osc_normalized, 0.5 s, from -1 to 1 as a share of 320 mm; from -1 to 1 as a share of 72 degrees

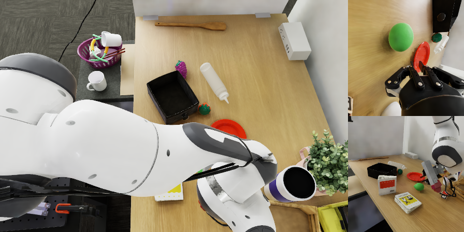R 690 2 28, 13 69 -72, 12 71 70, 27. Camera 474 -201 777, 5 44 -90, 100 -8 2

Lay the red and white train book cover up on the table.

[-0.306, 0.050, 0.237, -0.255, 0.119, -0.105, -0.02]
